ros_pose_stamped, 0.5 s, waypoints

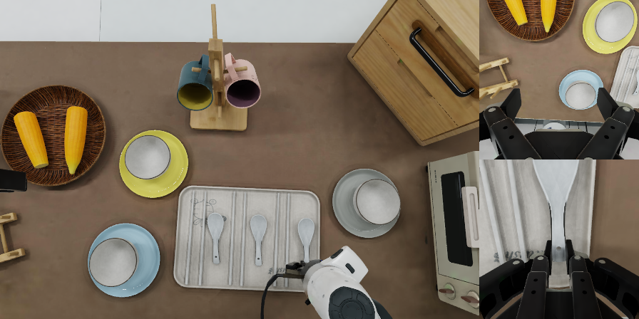R 329 -179 35, 3 -1 -100, -8 -100 1, 18. L 512 389 367, 0 0 -100, 5 -100 0, 88. Camera 473 10 904, 15 -2 -99, -1 -100 2
right_pose: {position: {x: 0.3294, y: -0.1789, z: 0.0351}, orientation: {x: 0.999, y: -0.040, z: 0.016, w: 0.004}}
right_gripper: {position: 0.0182}
left_pose: {position: {x: 0.5120, y: 0.3885, z: 0.3671}, orientation: {x: -1.000, y: -0.026, z: -0.002, w: 0.002}}
left_gripper: {position: 0.0876}

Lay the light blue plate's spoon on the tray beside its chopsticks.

right_pose: {position: {x: 0.3360, y: -0.1751, z: 0.0285}, orientation: {x: 0.999, y: -0.025, z: 0.027, w: 0.000}}
right_gripper: {position: 0.0000}
